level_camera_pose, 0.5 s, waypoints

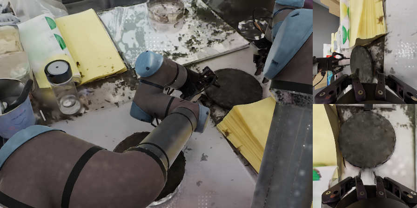R 392 729 792, 0 100 1, -39 0 92, 40. L 190 719 706, 71 65 29, -59 76 -25, 56. Camera 752, 0 74 67, 100 0 0
R598682448500600501461500592040 L547680426571565529441576475056

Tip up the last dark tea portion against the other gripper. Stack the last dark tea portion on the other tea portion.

R591684445500600500461500592040 L548681427571564529441576475056
